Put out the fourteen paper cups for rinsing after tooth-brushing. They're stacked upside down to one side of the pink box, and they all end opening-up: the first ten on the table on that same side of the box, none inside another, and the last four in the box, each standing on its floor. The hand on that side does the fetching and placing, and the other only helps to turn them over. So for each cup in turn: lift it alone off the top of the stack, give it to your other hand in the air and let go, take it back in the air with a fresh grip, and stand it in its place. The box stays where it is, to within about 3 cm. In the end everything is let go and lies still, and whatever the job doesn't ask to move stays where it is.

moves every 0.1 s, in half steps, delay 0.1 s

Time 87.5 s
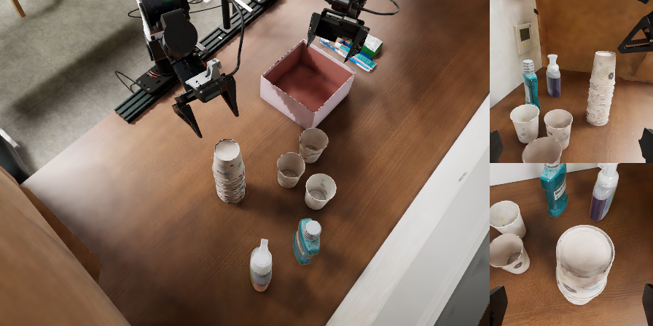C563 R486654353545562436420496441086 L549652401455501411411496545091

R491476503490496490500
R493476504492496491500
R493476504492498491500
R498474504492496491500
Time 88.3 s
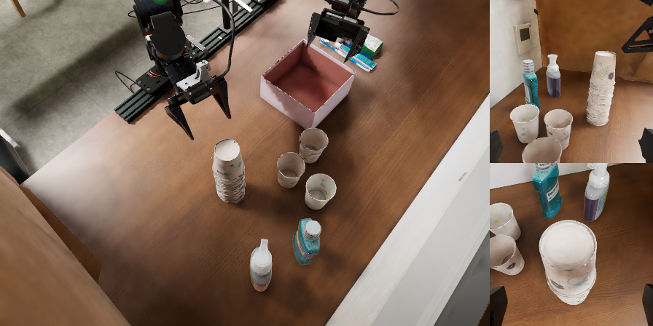C563 R482655352545560434419497442086 L549652401455501411411496545091

R507474507492496494500
R507478507494496494500
R507488504
R504496502
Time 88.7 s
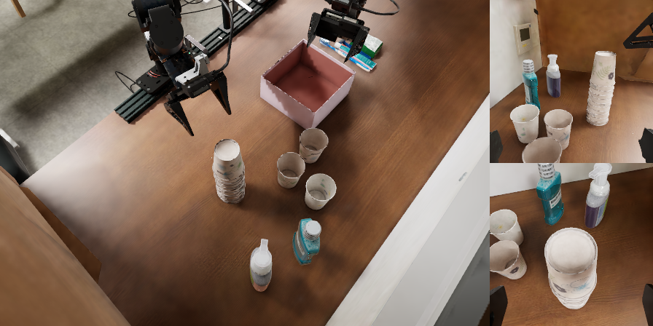C563 R483652353547557433419497441086 L549652401455501411411496545091

hold
hold
hold
hold
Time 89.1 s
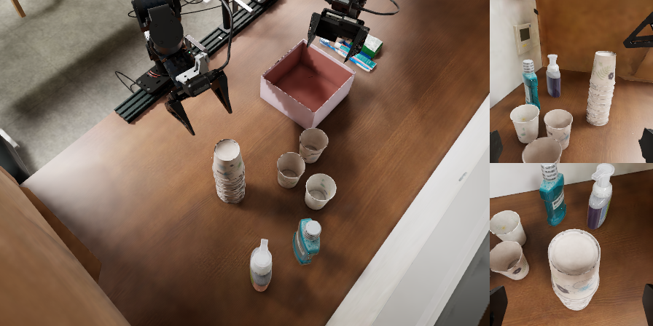C563 R483652353548557433420498440086 L549652401455501411411496545091

R512514483500500500495
R522530468500500500495
R526548461
R525560468508502503500
R519550474507502504500
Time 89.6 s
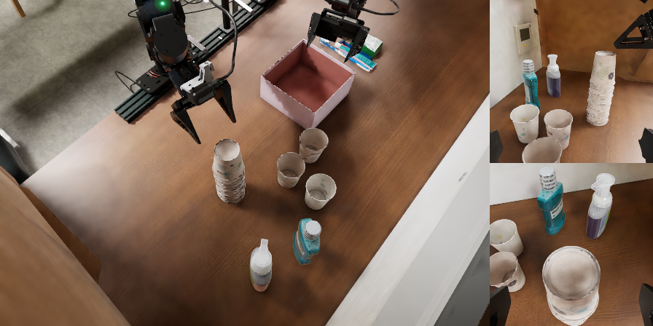C563 R486654348549554432420497440082 L549652401455501411411496545091

R510534482506504503500
R507530485506504503500
R507526485504504502500
R509530483506504503500
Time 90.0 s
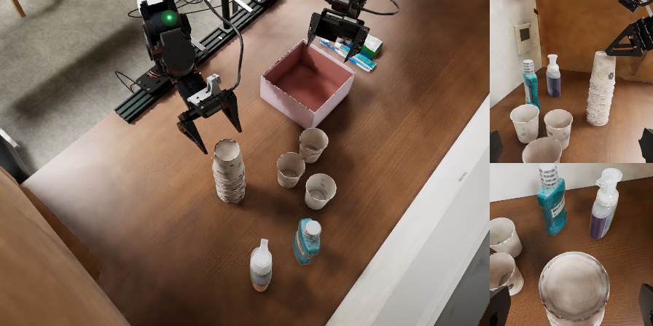C563 R489658345550555433421497439082 L549652401455501411411496545091

R507530485506506503500
R507526485504506502500
R507522485504506502500
R506524486504506502500
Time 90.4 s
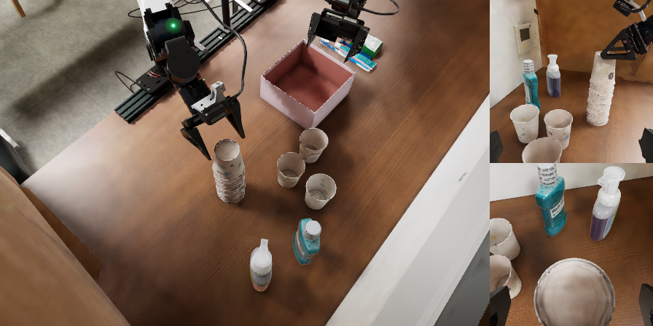C563 R490660343550555433421497439082 L549652401455501411411496545091

R505522487504504502500
R500516492504504502500
R500514494504504502500
R499512496504504502500
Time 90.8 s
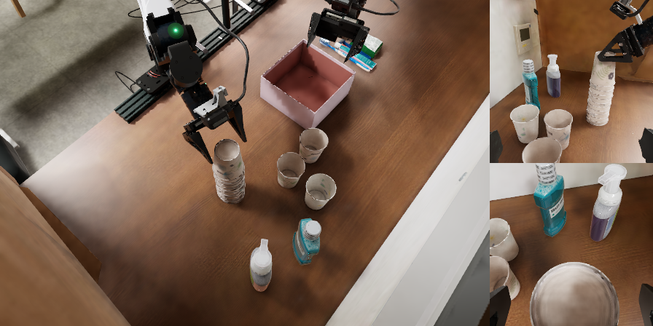C563 R491661342549555433421497439082 L549652401455501411411496545091

R499512496504506502500
R497512494504506502500
R499510496504504502500
R499506496
hold
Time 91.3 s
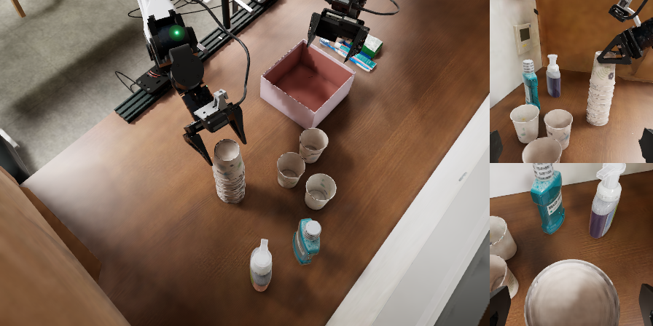C563 R491663342548557433420497440082 L549652401455501411411496545091

hold
R501496499
R501494499
R501494499
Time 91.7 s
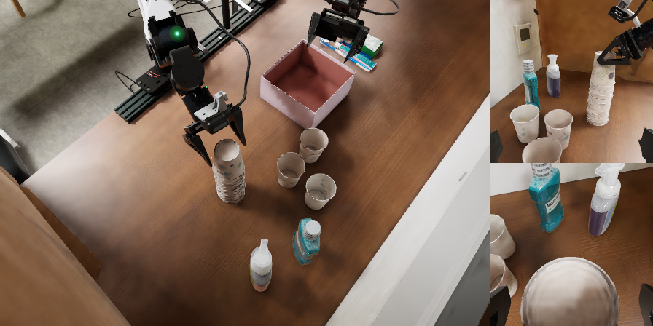C563 R491664342548557433420498441082 L549652401455501411411496545091

R503492497
R503492497
R501494499
hold
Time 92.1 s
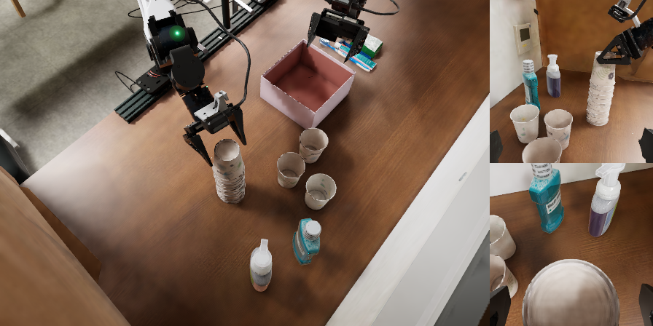C563 R491663341548557433420498441082 L549652401455501411411496545091

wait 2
R500498500500500500495
R500498500500500500495
R500498500500500500490
R500498500500500500490
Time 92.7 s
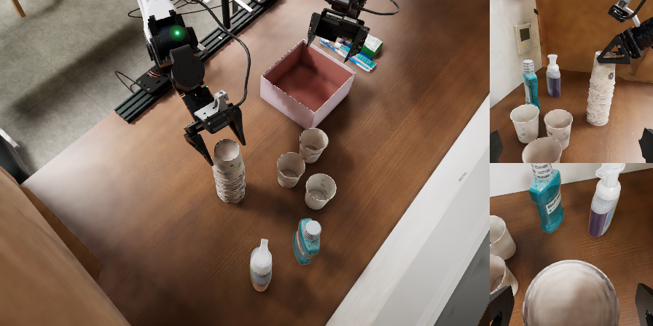C563 R491663341548557433420498441073 L549652401455501411411496545091

R500498500500500500490
R500498500499500499490
R500500500500500500490
R500500500500500500490
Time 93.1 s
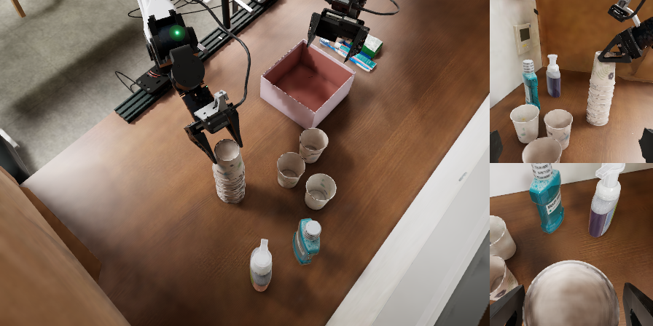C563 R491663341548557433420498441059 L549652401455501411411496545091

R500500500500500500490
R500500500500500500490
R500500500500500500490
R500500500500500500495
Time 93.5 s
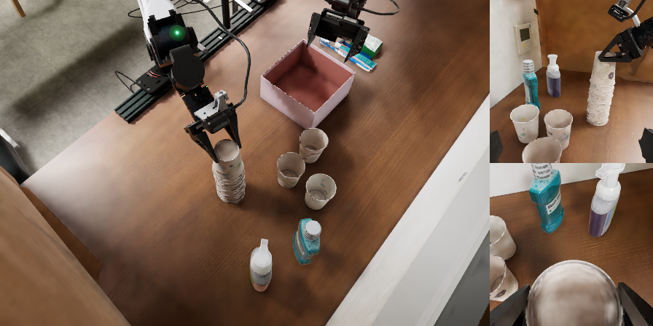C563 R491663341548557433420498441054 L549652401455501411411496545092

R500500500500500500495
R502488496499500499495
R504478493494500497505
R504458490
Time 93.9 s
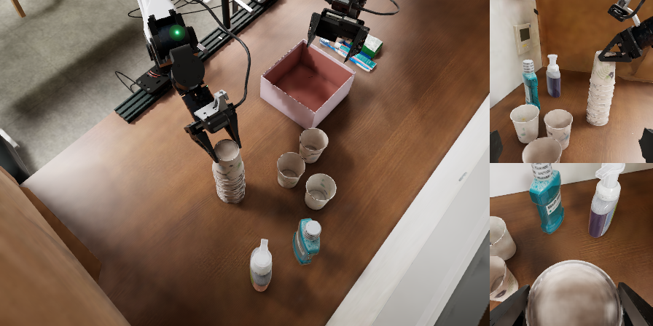C563 R491662341548557433420497441054 L549652401455501411411496545092

R506446492
R504426493
R503416494
R501408499
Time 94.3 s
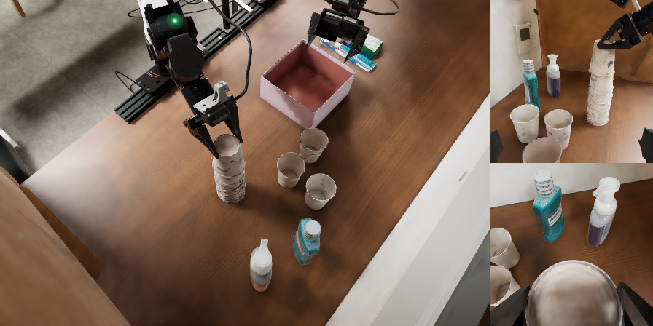C563 R492654340548556433420497440054 L549652401455501411411496545092

R501402499
R507404507499498499500
R512408516500496500500
R534444533500482500500
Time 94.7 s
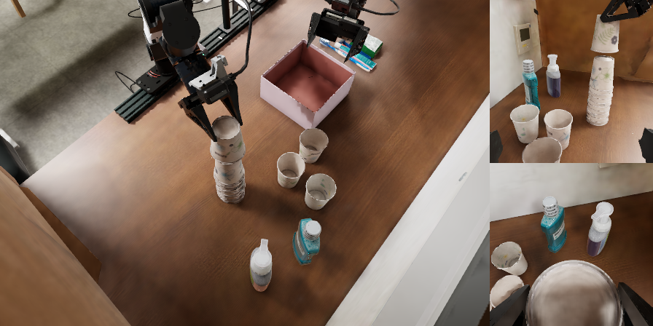C563 R492636342549557434420498439054 L549652401455501411411496545092

R554480545500470500500
R546508542501472501500
R551510548501466501500
R555514558501462501500
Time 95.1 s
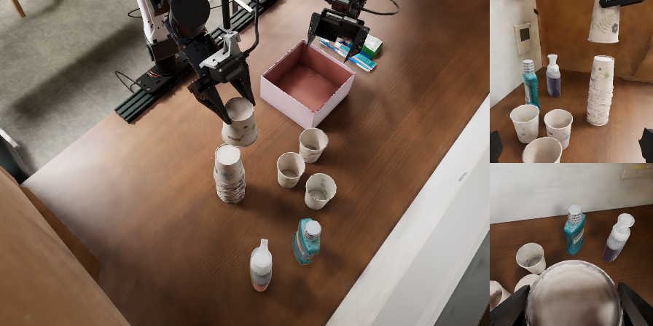C563 R498633346555556439427498432054 L549652401455501411411496545092

R556516562501460501500
R558518567500458500500
R559524571501458501500
R555526569501460501500
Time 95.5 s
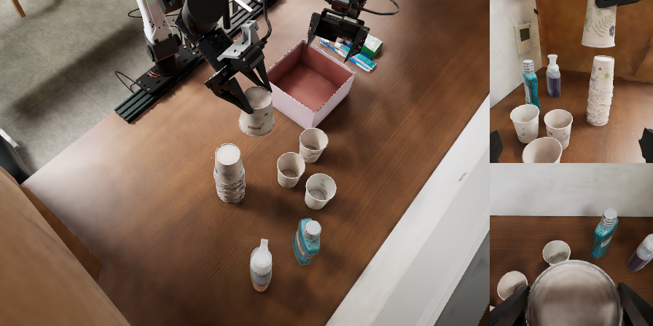C563 R509634354566556451442498419054 L549652401455501411411496545092

R555522572500458500500
R555524572501458501500
R551522568500460500500
R555524569501458501500
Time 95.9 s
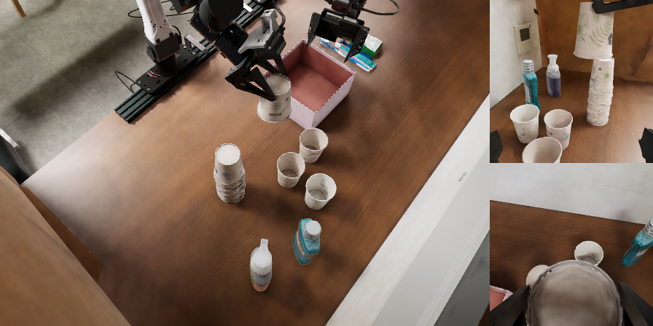C563 R517635362574556463456498410054 L549652401455501411411496545092

R558530569501458501500
R555534564503460503500
R556536565503458503500
R559534565503458503500
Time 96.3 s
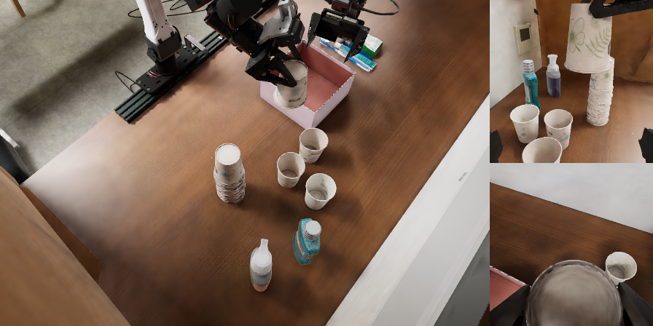C563 R527637373580556479476497403054 L549652401455501411411496545092

R555526564503460500500
R553518565501460499500
R555508569500460497500
R549504564499464496500
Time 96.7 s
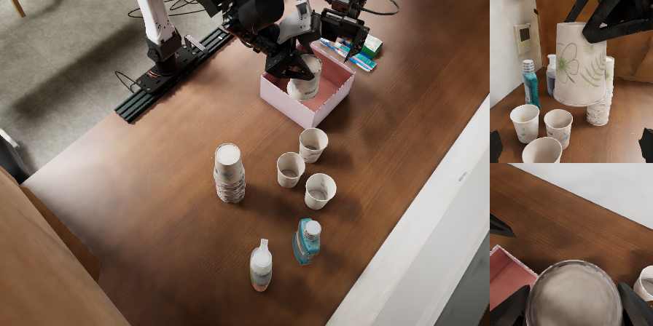C563 R535641381581558493493499400054 L549652401455501411411496545092

R544504566500474497500
R538504563500486497500
R537500559500492497500
R519508537
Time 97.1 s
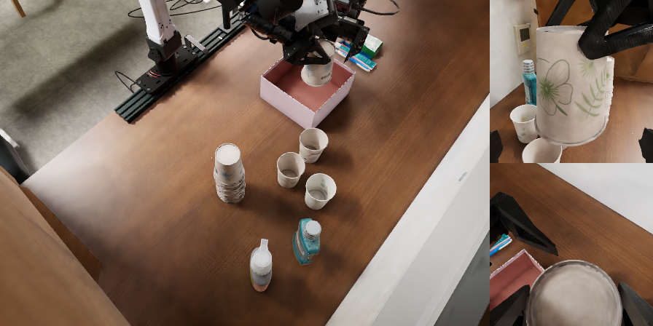C563 R544640393583555504507497400054 L549652401455501411411496545092

R509512527
R508514526
R508514528
R505516526
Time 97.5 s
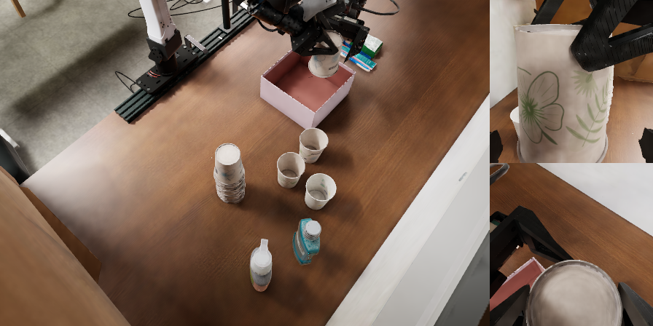C563 R547640397583555504507497400054 L549652401455501411411496545092

R501514521
R499514520
R498514518
R498512518
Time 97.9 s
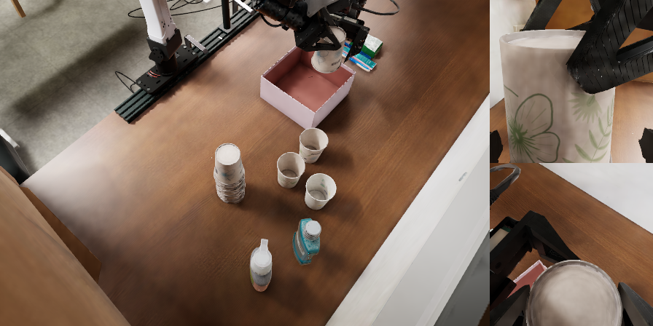C563 R549640400583556504507497400054 L549652401455501411411496545092

R498510518
R495510513
R494510508
R491510505
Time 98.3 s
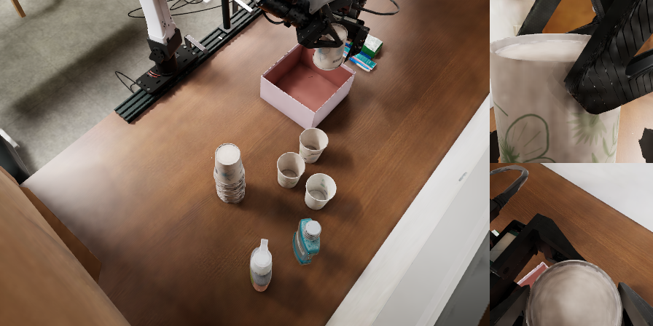C563 R550640402583556504506498400054 L549652401455501411411496545092

R491510505
R491510505
R491510505
R491506505
